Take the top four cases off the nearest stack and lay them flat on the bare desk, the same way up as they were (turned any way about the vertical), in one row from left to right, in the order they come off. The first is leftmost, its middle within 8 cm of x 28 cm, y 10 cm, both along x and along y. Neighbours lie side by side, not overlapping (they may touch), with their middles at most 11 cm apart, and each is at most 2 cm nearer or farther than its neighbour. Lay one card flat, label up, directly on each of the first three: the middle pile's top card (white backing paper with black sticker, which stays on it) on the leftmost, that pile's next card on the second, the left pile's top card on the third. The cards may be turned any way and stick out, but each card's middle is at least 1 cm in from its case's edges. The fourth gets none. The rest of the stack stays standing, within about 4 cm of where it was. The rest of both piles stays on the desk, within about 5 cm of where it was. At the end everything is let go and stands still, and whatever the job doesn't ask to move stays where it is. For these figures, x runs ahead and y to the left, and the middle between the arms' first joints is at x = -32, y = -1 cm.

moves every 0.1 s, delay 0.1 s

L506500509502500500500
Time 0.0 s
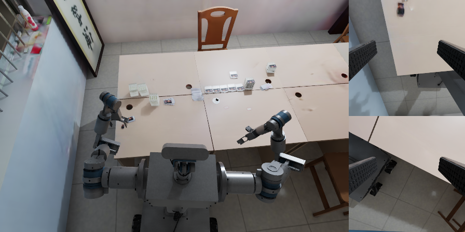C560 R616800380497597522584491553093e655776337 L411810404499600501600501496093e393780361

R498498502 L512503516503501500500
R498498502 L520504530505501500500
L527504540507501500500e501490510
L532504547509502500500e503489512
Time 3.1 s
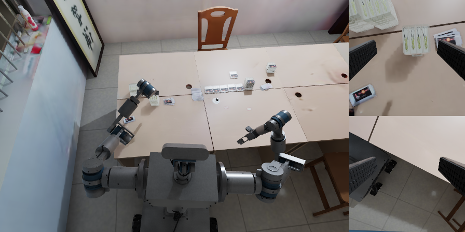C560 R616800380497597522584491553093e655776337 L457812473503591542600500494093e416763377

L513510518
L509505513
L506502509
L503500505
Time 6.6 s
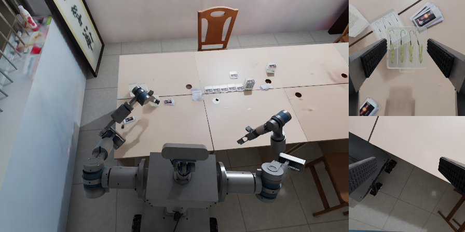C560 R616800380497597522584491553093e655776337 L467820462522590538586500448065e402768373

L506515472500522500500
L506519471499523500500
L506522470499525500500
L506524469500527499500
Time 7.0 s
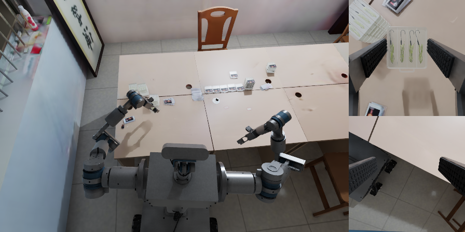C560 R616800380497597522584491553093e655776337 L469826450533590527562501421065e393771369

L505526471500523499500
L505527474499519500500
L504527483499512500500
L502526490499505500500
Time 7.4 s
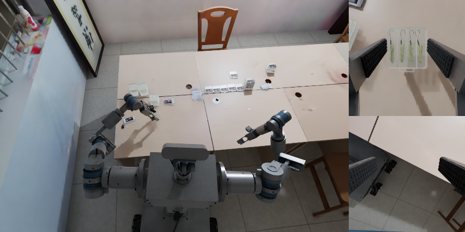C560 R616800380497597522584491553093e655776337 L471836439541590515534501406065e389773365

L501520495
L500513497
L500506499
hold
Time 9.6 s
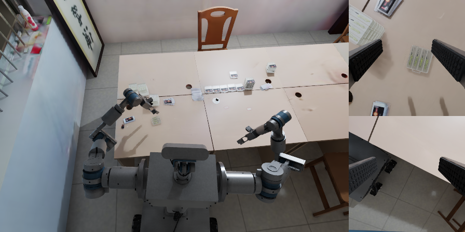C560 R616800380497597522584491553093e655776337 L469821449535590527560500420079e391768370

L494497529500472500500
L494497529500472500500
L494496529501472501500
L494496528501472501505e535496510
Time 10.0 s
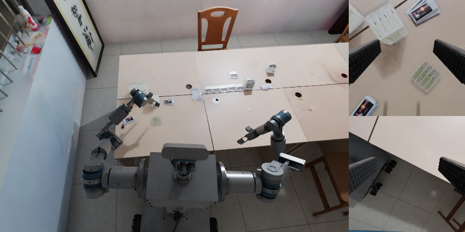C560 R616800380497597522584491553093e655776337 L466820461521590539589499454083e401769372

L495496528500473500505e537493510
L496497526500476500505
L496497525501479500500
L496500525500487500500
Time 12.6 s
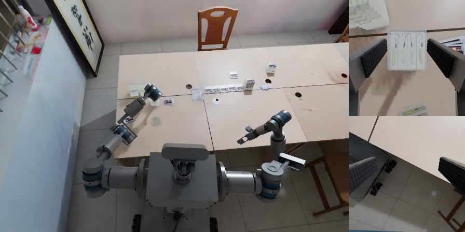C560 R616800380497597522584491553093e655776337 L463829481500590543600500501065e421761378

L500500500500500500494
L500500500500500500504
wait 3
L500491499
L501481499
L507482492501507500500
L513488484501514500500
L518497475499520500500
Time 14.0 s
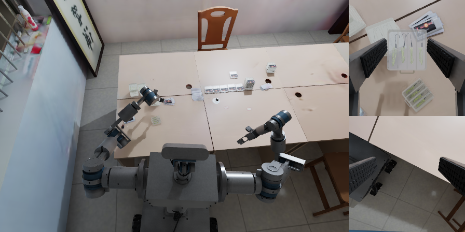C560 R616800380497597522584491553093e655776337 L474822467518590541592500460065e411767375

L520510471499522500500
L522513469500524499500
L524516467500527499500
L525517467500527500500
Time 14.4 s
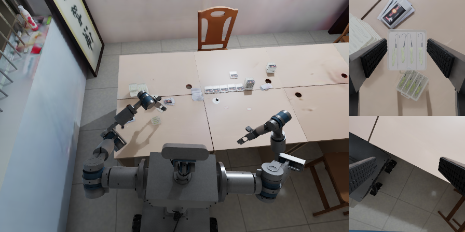C560 R616800380497597522584491553093e655776337 L483827453531590531571500429065e405770372

L525517467499527500500
L523518470499524500500
L520519474500520500500
L513522483500512500500
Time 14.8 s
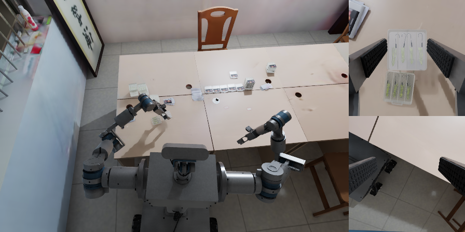C560 R616800380497597522584491553093e655776337 L493834440540590518539501408065e403772371

L507525490499505500500
L504520495
L502513497
L501506499
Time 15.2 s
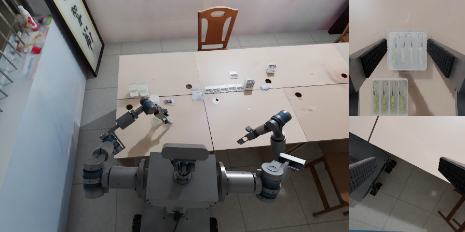C560 R616800380497597522584491553093e655776337 L495843436541590514531500405065e404774370

hold
hold
hold
L500500500500500500514
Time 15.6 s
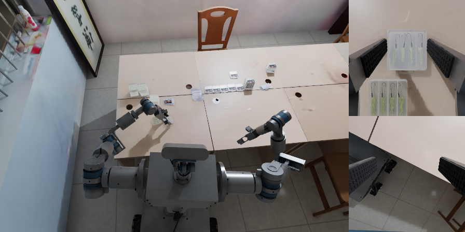C560 R616800380497597522584491553093e655776337 L495844436541590513531500405065e404775369

L500500500500500500514
L500499500500500500511
hold
hold
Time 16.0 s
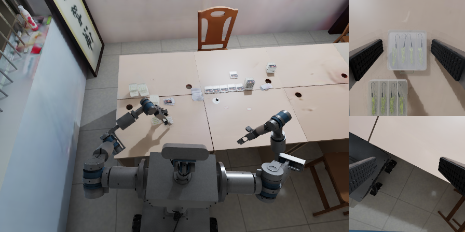C560 R616800380497597522584491553093e655776337 L495844436541590513531500405077e404775369

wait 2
L499489501
L499478503
L495462509501496499500
L490450514500492500500
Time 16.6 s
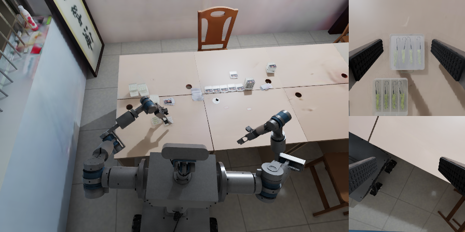C560 R616800380497597522584491553093e655776337 L495838437541590514532500405077e404772371

L482463524500482500500
L477479532501473500500
L475491534501470501506
L475496534500469501506
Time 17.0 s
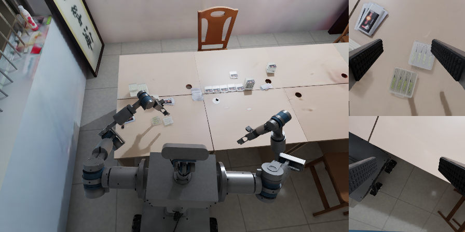C560 R616800380497597522584491553093e655776337 L488824448535590526560500420078e404769373

L476497534500469500507
L475497534501469500500e521501502
L475496534501469500505e524498504
L477497533500469500500
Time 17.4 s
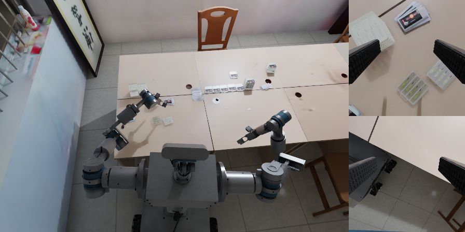C560 R616800380497597522584491553093e655776337 L477823463519590540590500457084e410768374

L478496530500472501500
L480496527500476501500
L482499527501484500500
L483502527501490500500
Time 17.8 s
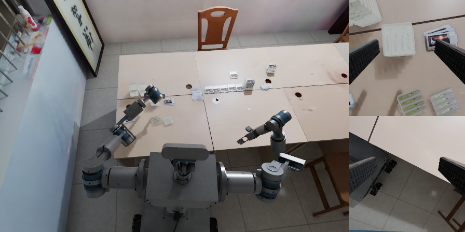C560 R616800380497597522584491553093e655776337 L468823475502590543600501495086e420763377

L487503519500495500500
L492501512
L496502506
L499500502e496495502
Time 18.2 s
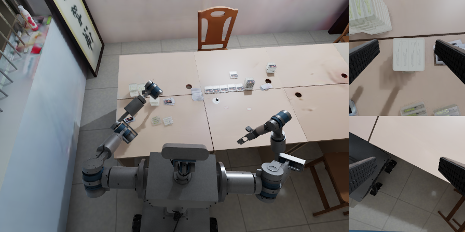C560 R616800380497597522584491553093e655776337 L463824483499590544600501502086e422758380

Le496497502
hold
hold
hold
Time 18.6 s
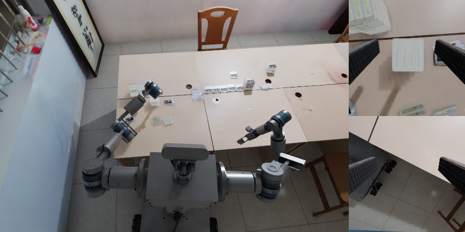C560 R616800380497597522584491553093e655776337 L463824483499590543600500502086e422758380

L501507496
L502513493500501500500
L501517493
L500517496
L500514498
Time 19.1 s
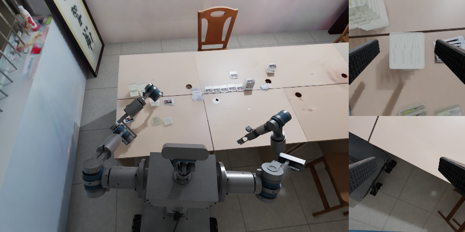C560 R616800380497597522584491553093e655776337 L464829481500590544600500501086e421761379

L500510499
L500505500500501500473
L500501500500501500473
L500500500500500500481
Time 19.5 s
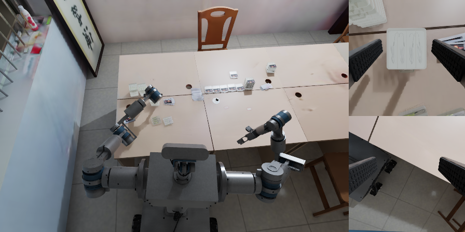C560 R616800380497597522584491553093e655776337 L464832481500590544600500500072e420763378

L500500500500500500495
L500500500500500500495
L500500500500500500495
L500500500500500500505
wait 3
L500491500
L501481499
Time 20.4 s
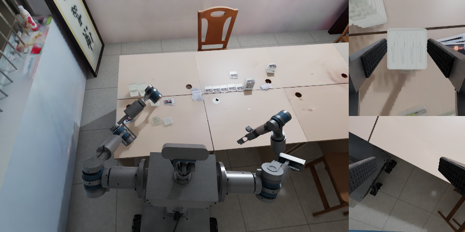C560 R616800380497597522584491553093e655776337 L464832480500590544600500500065e420762378

L511482492500507500500
L521488485500513500500
L529497477500518500500
L536502472500522500500
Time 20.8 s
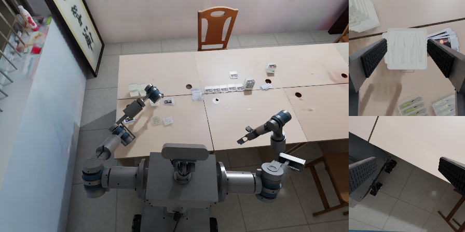C560 R616800380497597522584491553093e655776337 L471825476506590544599500486065e418763377

L537505471500523500500
L536506472500523500500
L538508471499523500500
L540509470499524500500
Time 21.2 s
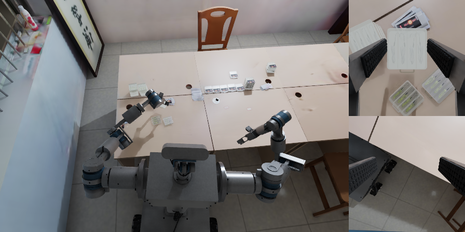C560 R616800380497597522584491553093e655776337 L486827463520590539588501453065e415768375

L543510467500527499500
L545511465500528499500
L545511465499527500500
L544510467500527500500
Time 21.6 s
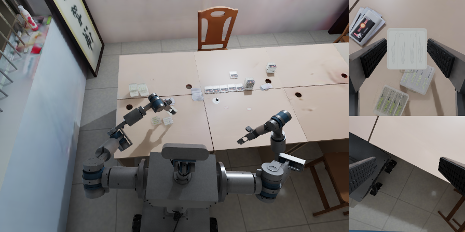C560 R616800380497597522584491553093e655776337 L503832449534590527562501422065e416769374

L538512471500523499500
L533515475499519499500
L522519484499512500500e517507495
L513522491500505500500e514511492
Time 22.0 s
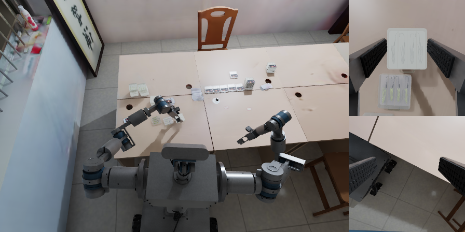C560 R616800380497597522584491553093e655776337 L517838437541590515534500406065e421769374

L506519495
L502513498
L501506499
hold
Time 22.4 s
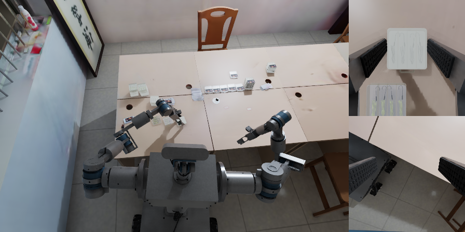C560 R616800380497597522584491553093e655776337 L520844435541590514532500405065e424772372

hold
hold
L499501500500500500514
L500500500500500500514
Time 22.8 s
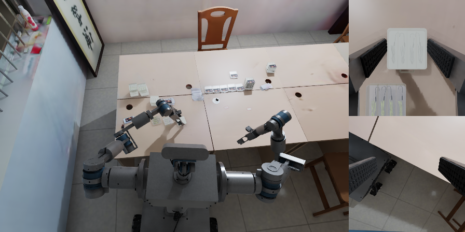C560 R616800380497597522584491553093e655776337 L520844435541590514532500405066e424772372

L500500500500501500511
hold
hold
hold
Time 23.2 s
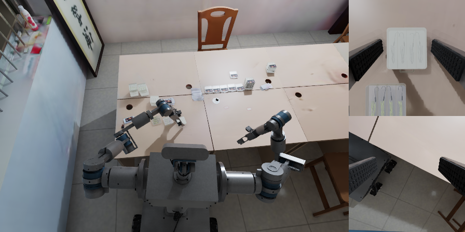C560 R616800380497597522584491553093e655776337 L520845435541590513531500405077e424772372

hold
L499489501
L497478503
L488466510500494500500
L479458517500488500500
L466471527500479500500
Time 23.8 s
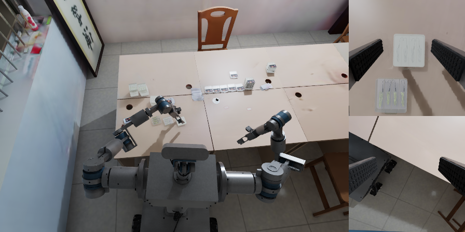C560 R616800380497597522584491553093e655776337 L518834437541590516536500407077e423769374

L458486534500472500500
L455495535501470501506
L455496535501470501506
L455498535500470501507
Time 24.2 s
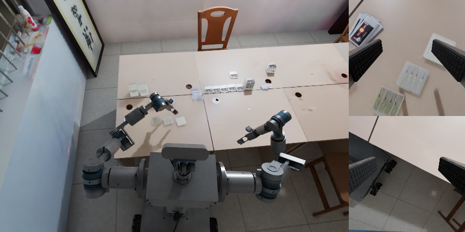C560 R616800380497597522584491553093e655776337 L501827452531590531571500429080e419769374

L456497535500469500500
L456497534500469500505
L457497534500470501500
L461497531500474501500
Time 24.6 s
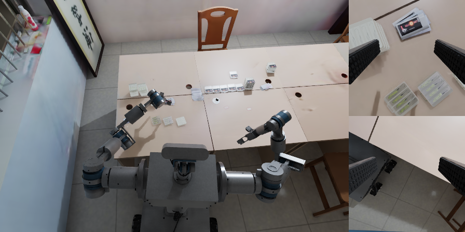C560 R616800380497597522584491553093e655776337 L482827467513590542595500470086e420767375

L466497528501478500500
L471500524501485500500
L475502521500492501500e496484509
L482503514500497500500e493487507
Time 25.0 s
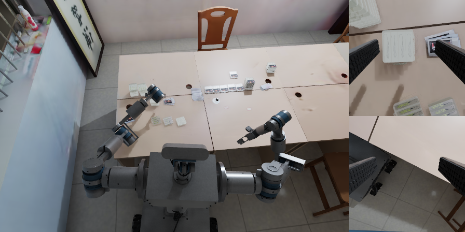C560 R616800380497597522584491553093e655776337 L468827479501590544600500498087e423762378

L488502509
L494502504
L498501501
hold
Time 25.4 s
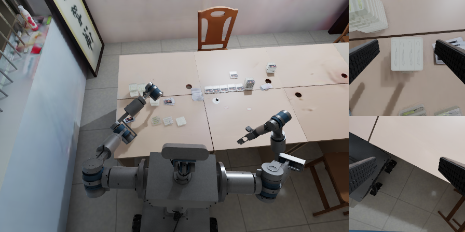C560 R616800380497597522584491553093e655776337 L464827482500590544600500500087e421759379

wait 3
L500506497
L500512494
L499516494
L499516497
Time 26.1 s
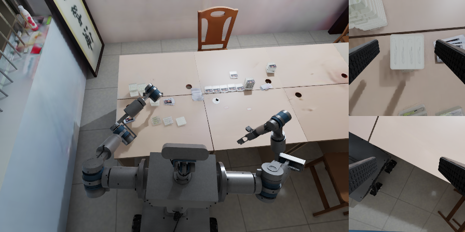C560 R616800380497597522584491553093e655776337 L464830481500590544600500500087e421761378

L500513499
L500510500
L500505500500500500472
L500501500500499500472
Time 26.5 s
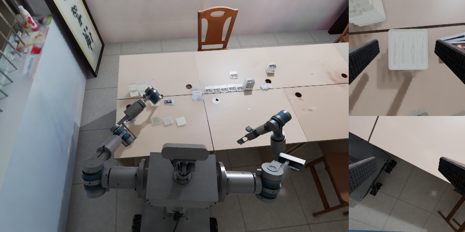C560 R616800380497597522584491553093e655776337 L464835481500590544600500500083e420763377

L500500500500499500481
L500500500500500500495
L500500500500500500495e497496502
L500500500500500500494
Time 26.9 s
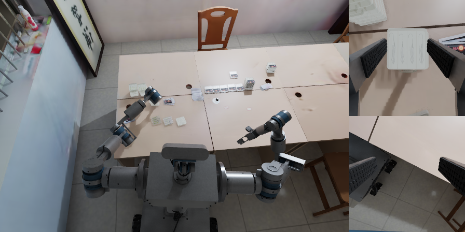C560 R616800380497597522584491553093e655776337 L464835481500590544600500501065e420763377

L500500500500500500504
hold
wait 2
L501490500
L501480499500501500500
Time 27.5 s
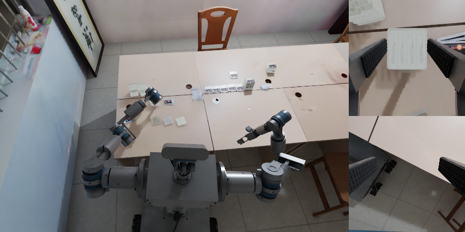C560 R616800380497597522584491553093e655776337 L464835480500590544600500500065e420763378

L513482493500506500500
L525489487500511500500
L536496481500516500500
L542501477500519500500
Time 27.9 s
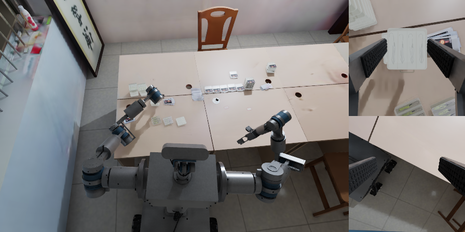C560 R616800380497597522584491553093e655776337 L472828477506590544599499488065e419762378

L545504476500519500500
L544504476500519500500
L547504475499520500500
L549505474499521500500
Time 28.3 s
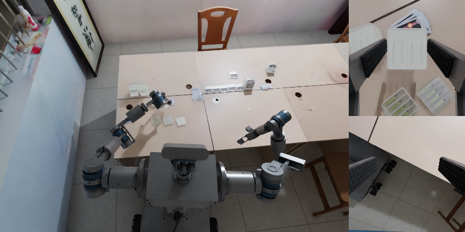C560 R616800380497597522584491553093e655776337 L489830466517590540592501461065e420765376

L553505472500523499500
L555506470500524499500
L556506469500524500500
L557505469500524500500
